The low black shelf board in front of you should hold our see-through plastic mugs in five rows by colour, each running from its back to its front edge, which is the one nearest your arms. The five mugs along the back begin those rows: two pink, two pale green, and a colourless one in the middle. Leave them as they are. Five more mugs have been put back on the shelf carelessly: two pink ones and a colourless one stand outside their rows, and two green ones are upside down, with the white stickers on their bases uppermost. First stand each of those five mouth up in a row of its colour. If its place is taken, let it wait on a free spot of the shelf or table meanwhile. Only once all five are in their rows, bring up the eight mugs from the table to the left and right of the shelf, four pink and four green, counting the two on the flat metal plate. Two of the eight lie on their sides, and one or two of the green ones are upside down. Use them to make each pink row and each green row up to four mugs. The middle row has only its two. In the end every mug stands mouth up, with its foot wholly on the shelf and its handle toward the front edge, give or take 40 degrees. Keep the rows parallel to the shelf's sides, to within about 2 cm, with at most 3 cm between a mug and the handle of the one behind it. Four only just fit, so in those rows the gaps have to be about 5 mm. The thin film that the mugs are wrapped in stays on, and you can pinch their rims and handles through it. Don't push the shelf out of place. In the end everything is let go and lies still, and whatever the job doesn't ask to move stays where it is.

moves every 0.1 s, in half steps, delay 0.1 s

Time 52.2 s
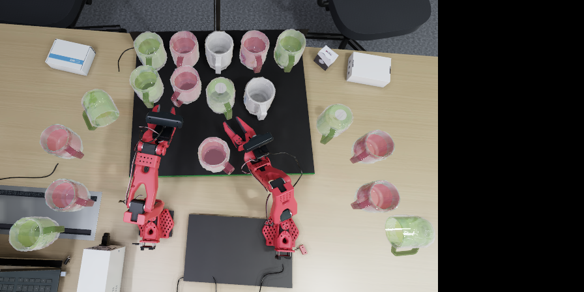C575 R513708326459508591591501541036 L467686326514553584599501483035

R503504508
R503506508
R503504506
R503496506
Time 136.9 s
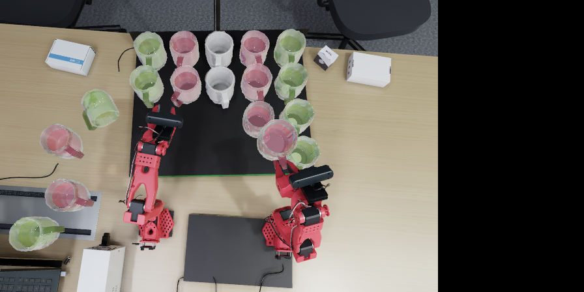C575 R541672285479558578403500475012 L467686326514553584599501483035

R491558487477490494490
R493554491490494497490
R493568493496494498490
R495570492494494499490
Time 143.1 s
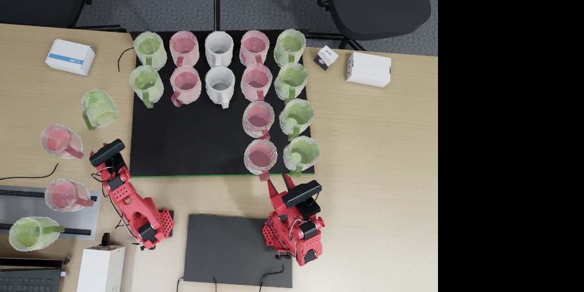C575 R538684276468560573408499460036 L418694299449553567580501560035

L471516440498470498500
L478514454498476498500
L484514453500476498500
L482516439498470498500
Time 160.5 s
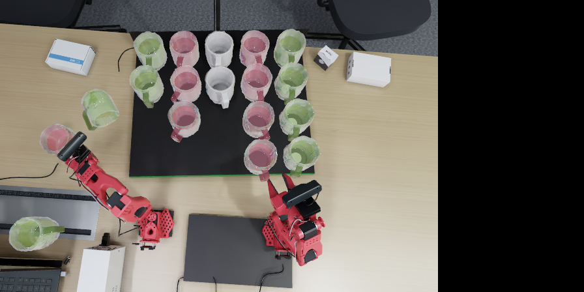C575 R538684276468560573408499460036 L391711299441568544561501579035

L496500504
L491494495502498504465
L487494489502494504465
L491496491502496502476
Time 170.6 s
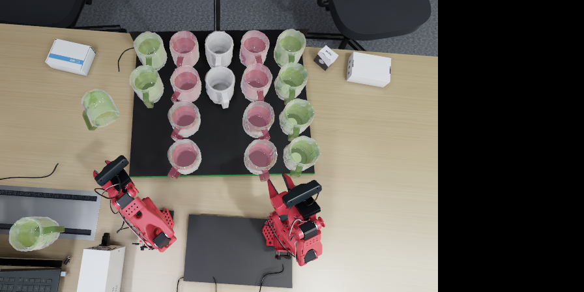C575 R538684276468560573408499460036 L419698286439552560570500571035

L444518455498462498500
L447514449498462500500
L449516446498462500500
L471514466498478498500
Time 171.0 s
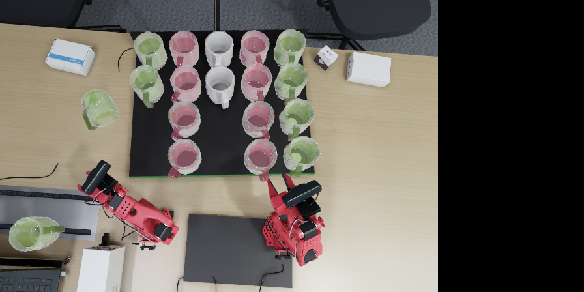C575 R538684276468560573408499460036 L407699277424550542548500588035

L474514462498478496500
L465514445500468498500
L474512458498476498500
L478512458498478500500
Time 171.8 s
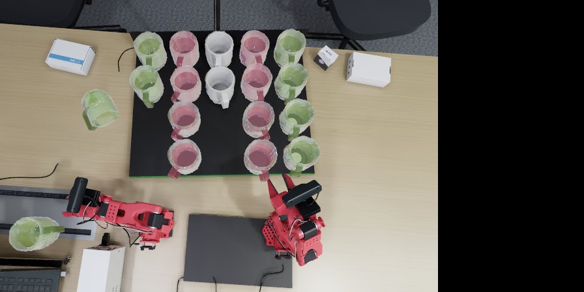C575 R538684276468560573408499460036 L395702260413548513514500599035

L485508447500476500500
L491506471500488500500
L496506474498490498500
L495506470498488498500
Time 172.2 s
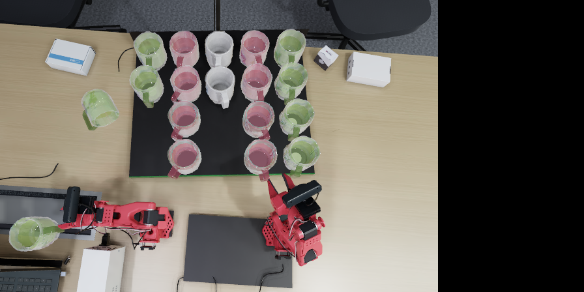C575 R538684276468560573408499460036 L393703252412547501501500600035

L495506470498488500500
L496506476500490500500
L498508480500492498500
L498506482500492498500
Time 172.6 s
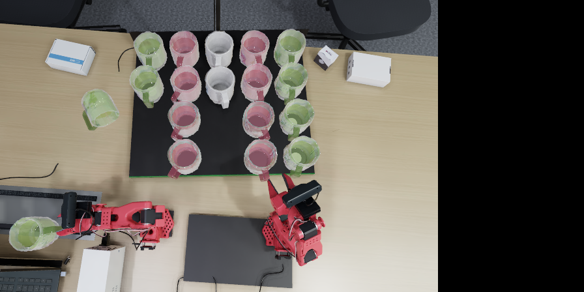C575 R538684276468560573408499460036 L392703247412546494494500600035

L498504482500492498500
L498506480500492498500
L498506482500492498500
L499504490
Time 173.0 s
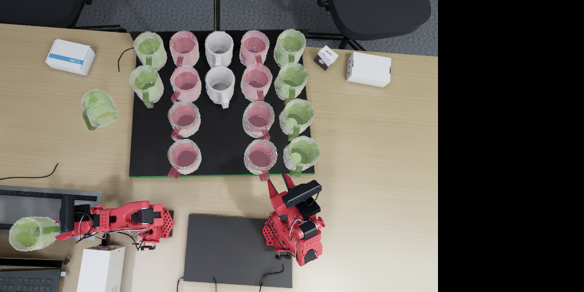C575 R538684276468560573408499460036 L391703244412546490489500599035

L499504494
L502506496
L502506496
L502506496
L502506496
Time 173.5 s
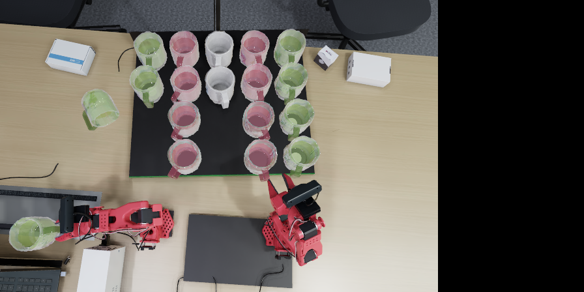C575 R538684276468560573408499460036 L391703243412546489488500599035

L502506498
hold
hold
L488512497
L476522496
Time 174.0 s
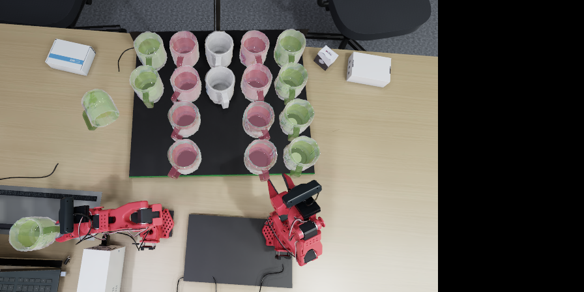C575 R538684276468560573408499460036 L391704243412547489487500599035

L474524496
L472520497
L472522497
L472522497
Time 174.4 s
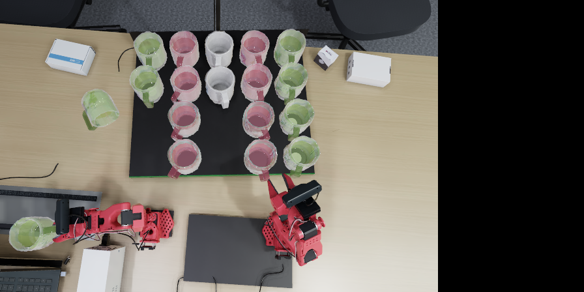C575 R538684276468560573408499460036 L386710242413548489487500599035

L484510497
L494498499
L499496490498498502464
L500498482498494502464
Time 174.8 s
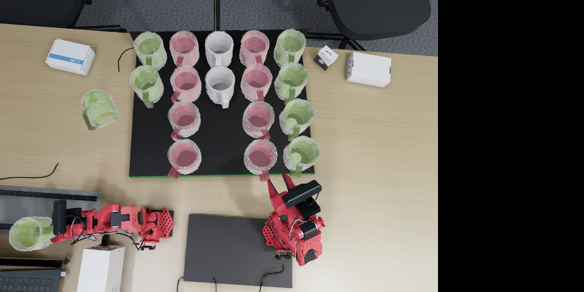C575 R538684276468560573408499460036 L383712241413548488487500599029

L501498488498496502476
L500498496498500500489
L502474498498500500489
L504450500500500500489
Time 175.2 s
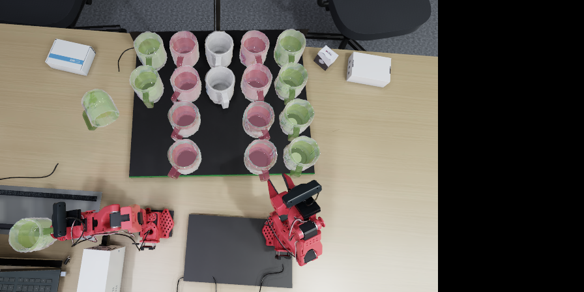C575 R538684276468560573408499460036 L383712240413548486485500599011

L504434500
L500424500499500508490
L498446500497500510490
L496472500499500508490
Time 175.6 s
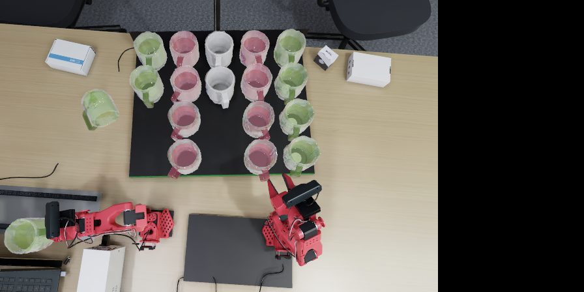C575 R538684276468560573408499460036 L385703240415551486484500599011

L496486500
L496486500499500506490
L496484500499500508490
L496484500499500506490
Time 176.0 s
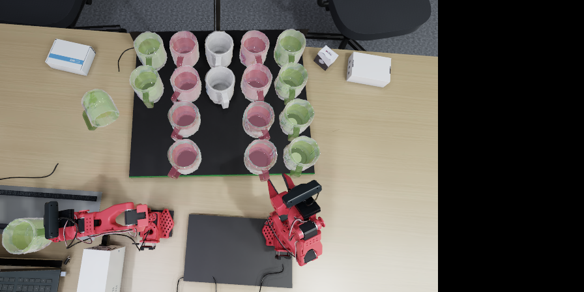C575 R538684276468560573408499460036 L385702240415551486484500599011

L498486500
L498490500
hold
hold
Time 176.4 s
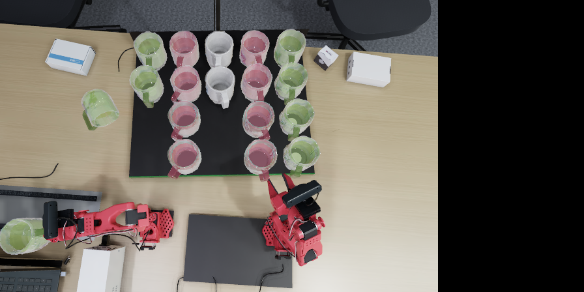C575 R538684276468560573408499460036 L384701240414548486484500599011

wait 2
L501500530500512500490
L502498562500526500490
L502498570500528500490
L510504565500526498490
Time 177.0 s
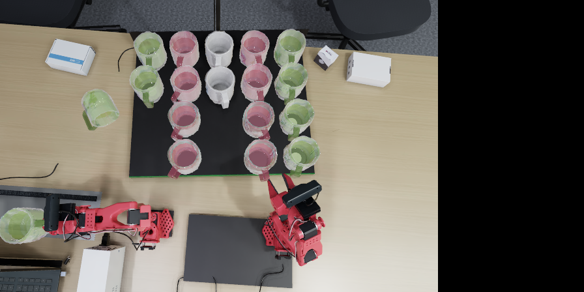C575 R538684276468560573408499460036 L384699247412547495495500600011

L514502569500528498490
L513504559500526498490
L517504557498524496490
L522502564500528496490
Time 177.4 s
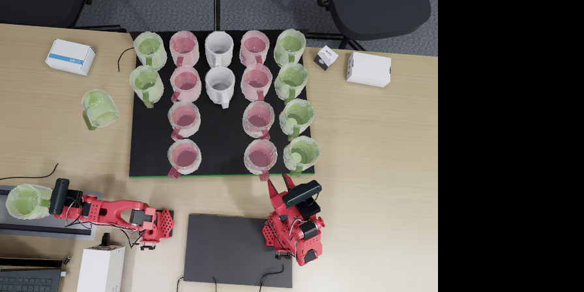C575 R538684276468560573408499460036 L386699260413547511513500599011

L519502558500526498490
L525504552500524498490
L531504559498528498490
L529502552498526498490
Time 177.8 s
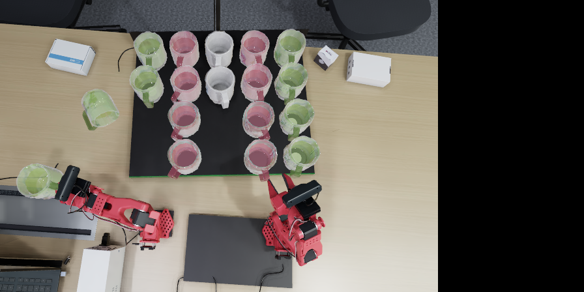C575 R538684276468560573408499460036 L390698270416547525529500596011

L530504547498524498490
L539504555500528498490
L534504547498524498490
L536504541498524498490
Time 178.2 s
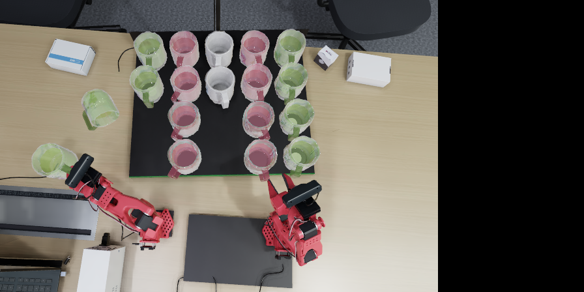C575 R538684276468560573408499460036 L397698283423547543549501587011

L547502548498528498490
L540502541498524498490
L539504535498524498490
L552504542498530498490
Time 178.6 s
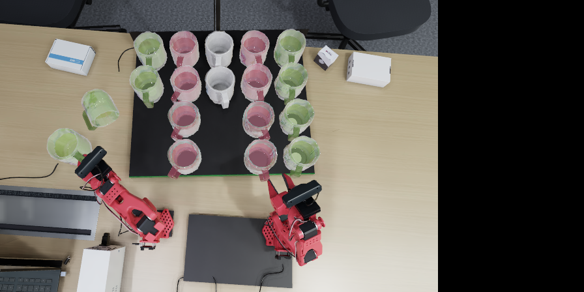C575 R538684276468560573408499460036 L405697292432547556564501577011

L543504534498524498490
L543504526498522498490
L557502533498530498490
L547504528498524498490
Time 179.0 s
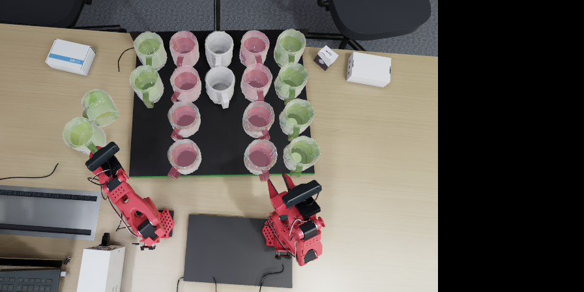C575 R538684276468560573408499460036 L415696299444548568577501564011

L546506520498522498490
L560504525498530498490
L548504520496524498490
L545504512498522500490
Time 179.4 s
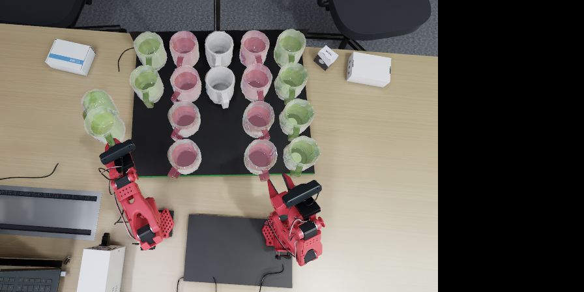C575 R538684276468560573408499460036 L426696304458548577588501547011

L562500517498530500490
L549504514498524498490
L547502508498522498490
L561498509500530500490
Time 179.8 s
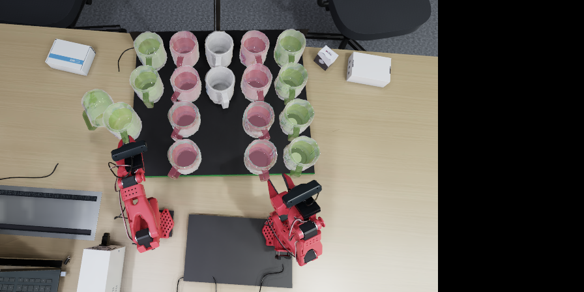C575 R538684276468560573408499460036 L435696307471549582594501533011

L549502506498524500490
L534518503498518500490
L537528505496518500490
L533526505498516500490
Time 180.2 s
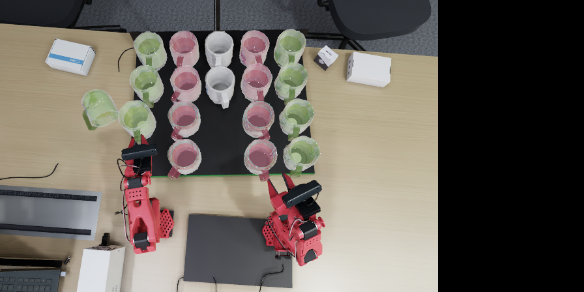C575 R538684276468560573408499460036 L445697308486549586599501516011

L512524505500506500490
L503530506
L501530506
L502526504
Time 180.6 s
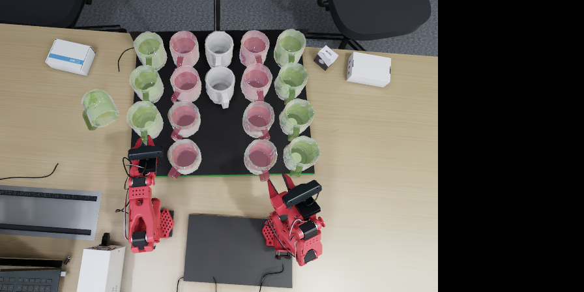C575 R538684276468560573408499460036 L447700309490548587599501511011

L502520502
L502518502
L500520504
L500522504
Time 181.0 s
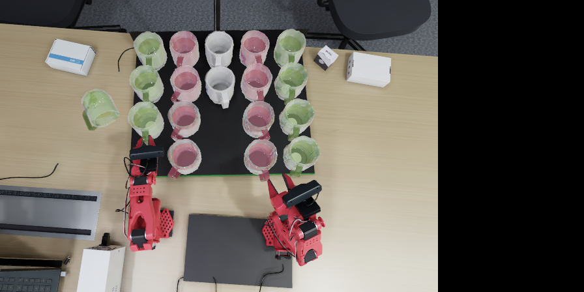C575 R538684276468560573408499460036 L447703310490548587599501511011

L502520504
L502514502
L502510500
L502508498
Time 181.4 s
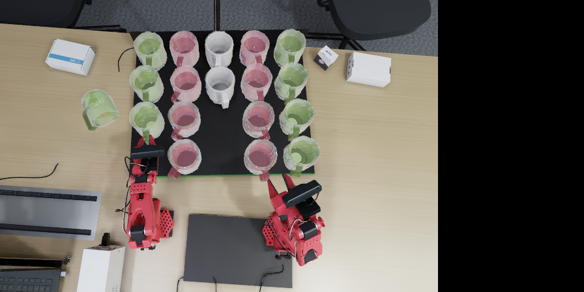C575 R538684276468560573408499460036 L447705311490548587599501511011

L502508498
L502506498
L502506500
L502504500
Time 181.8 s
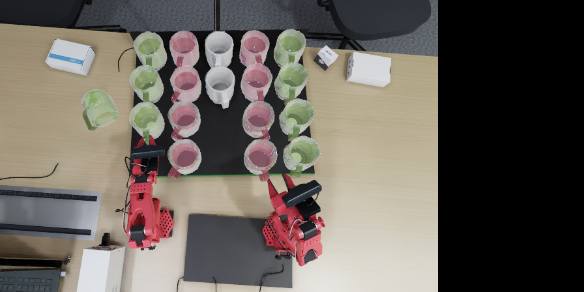C575 R538684276468560573408499460036 L447706311490548587599501511011

hold
hold
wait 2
L508500501500504500525
L516502501500508500525
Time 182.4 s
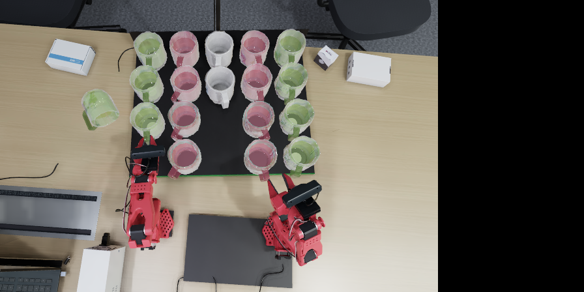C575 R538684276468560573408499460036 L448706311490549587599501510013

L512502501500506500521
L504502500498502500505
L502480482
L503456466
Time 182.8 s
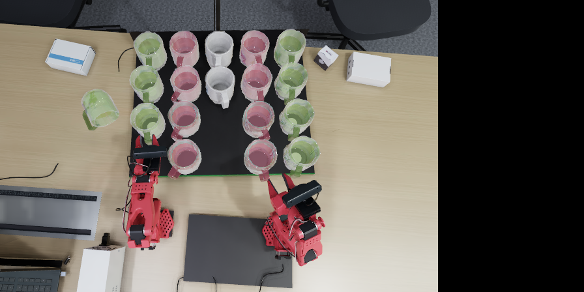C575 R538684276468560573408499460036 L450705311493548588600501507035

L490444473504496504500
L476448484507490507500
L455466510509484513500
L443484531514482519500
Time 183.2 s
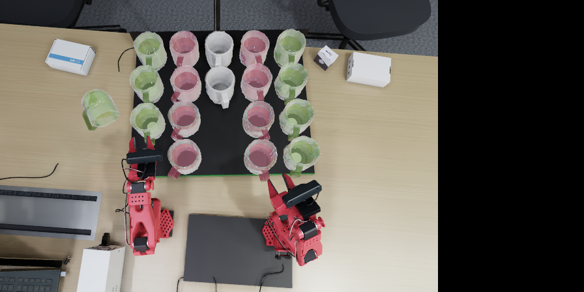C575 R538684276468560573408499460036 L447693308488542590599504511035

L462502522505488512500
L459502518505488512500
L440502525510482519500
L457508516505486512500
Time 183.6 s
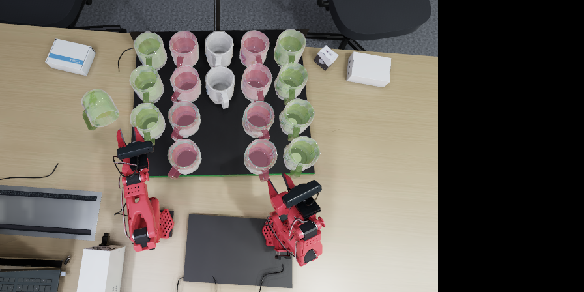C575 R538684276468560573408499460036 L438691313475531592597514522035

L461522512503488512500
L445536515506484518500
L453538508501486512500
L456542506499486510500
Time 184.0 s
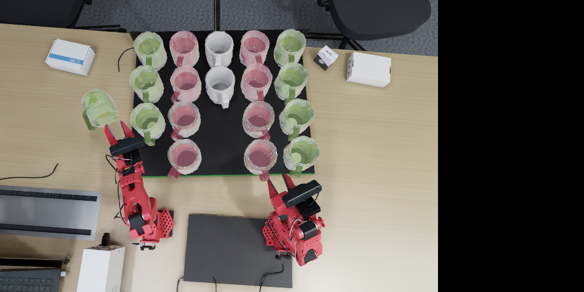C575 R538684276468560573408499460036 L428693317463520591592522532035

L446548507501484516500
L448550505501484514500
L448544503503484514495
L446544501501484514495
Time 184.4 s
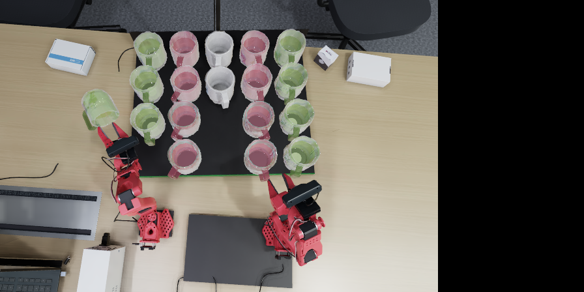C575 R538684276468560573408499460036 L419702319453513587586530542034

L452544498499486512500
L470528501501492508500
L480526498501494506500
L480528498499494506500
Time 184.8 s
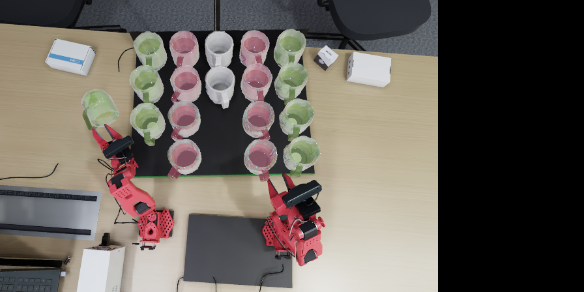C575 R538684276468560573408499460036 L411708319446507584580535549031

L480530496496494502500
L484522495498494502500
L488522495498496502500
L488520495498496502500
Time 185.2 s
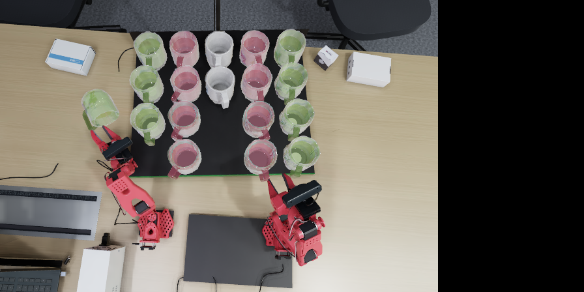C575 R538684276468560573408499460036 L408712319443504582577537552031

L488520497496496502500
L488518497496496502500
L488518495
L490514495498496500500
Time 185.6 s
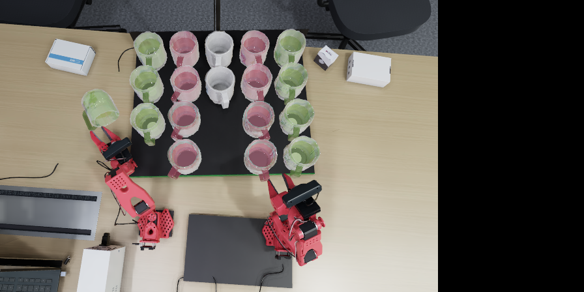C575 R538684276468560573408499460036 L406715320441502581575538553031

L496510496
L498508496
L496508496
L495508494
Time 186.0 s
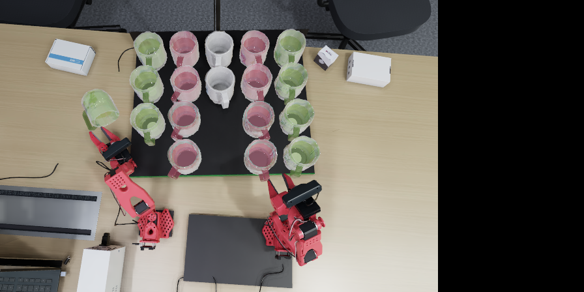C575 R538684276468560573408499460036 L406715319441502581575538554031

L497508494
L500506496
L500506498
L500504498
